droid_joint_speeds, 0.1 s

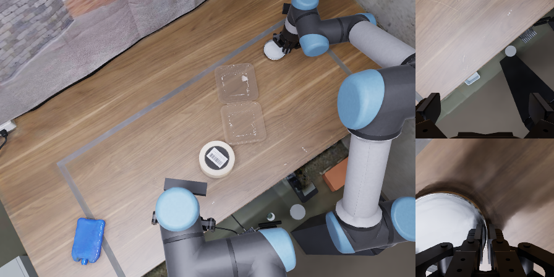R joints -204 -53 91 -128 -90 18, 660 -397 23, -1 0 -100, -67 -75 0, 4. L joints -203 -117 117 -89 -89 18, 324 257 308, -2 3 -100, -66 -75 -1, 85. Camera 238 248 1252, 24 -16 -96, -57 -82 0

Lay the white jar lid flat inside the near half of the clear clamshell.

[0.00, -0.04, -0.03, 0.08, 0.00, 0.00, 1.00, 0.00, 0.00, 0.00, 0.00, 0.00, 0.00, 0.00]
